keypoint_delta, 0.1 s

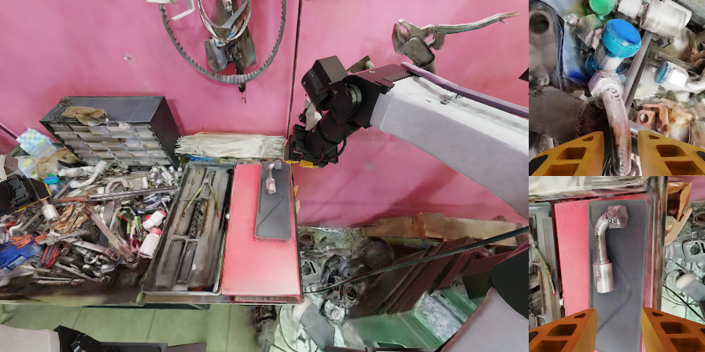R 76 375 334, -33 91 26, 94 34 0, 29. L -585 456 284, -9 86 50, 87 -18 46, 22. Camera 557, 0 79 61, 100 1 0

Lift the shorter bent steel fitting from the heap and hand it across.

R500500500496499500504502500 L499505500504500499504501500
